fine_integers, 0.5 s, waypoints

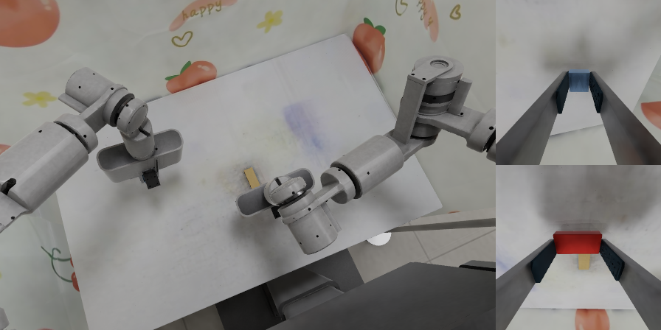R 306 -16 52, 14 -1 -99, 0 100 -1, 58. L 456 237 86, 0 24 -97, -1 97 24, 26. Camera 216 73 833, 22 -9 -97, -39 -92 0
30554,-1561,5237,-73,29986,-105,5838,45602,23713,8595,-199,31162,3724,2603

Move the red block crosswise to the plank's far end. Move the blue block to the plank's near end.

38325,-197,4332,-99,30128,-96,4979,45687,23929,8537,-235,31175,3692,1459
